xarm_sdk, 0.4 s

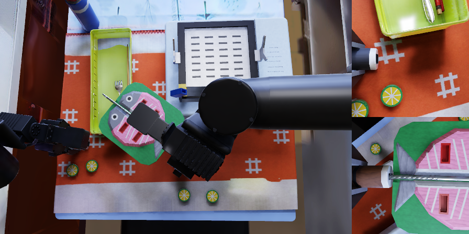R 264 -4 174, -1 0 -100, 82 -57 0, 30. L 313 309 18, -4 -26 -97, -99 16 0, 30. Camera 230 11 843, 19 2 -98, 1 -100 -2
right.set_servo_cartesian([264.4, -4.0, 174.3, -179.7, 0.3, 55.2])
right.set_gripper_position(238)
left.set_servo_cartesian([313.3, 309.4, 18.3, -179.9, -15.2, -99.0])
left.set_gripper_position(238)

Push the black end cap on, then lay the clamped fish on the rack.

right.set_servo_cartesian([264.5, -4.0, 174.5, -179.8, 0.2, 55.2])
right.set_gripper_position(0)
left.set_servo_cartesian([326.6, 305.2, 80.3, -180.1, -15.2, -101.5])
left.set_gripper_position(0)
